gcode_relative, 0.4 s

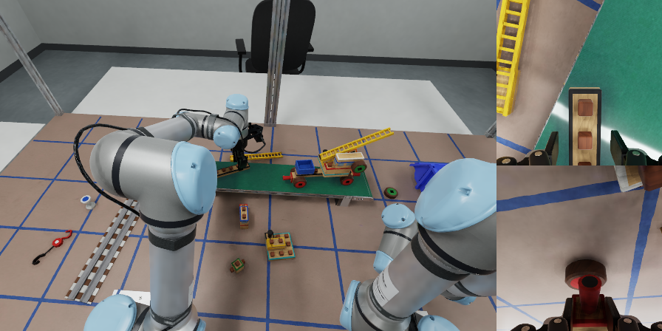R 254 -556 66, -12 -72 -69, 98 -17 1, 31. L 615 134 103, -1 0 -100, -90 -43 1, 51. Camera -110 57 897, 67 3 -74, 6 -100 1

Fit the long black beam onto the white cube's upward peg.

T1 G91 G1 X0.0 Y0.0 Z0.0 A0.0 B0.0 C0.0 S0.1
T2 G91 G1 X0.0 Y-0.4 Z-7.2 A0.0 B0.0 C0.0 S51.2
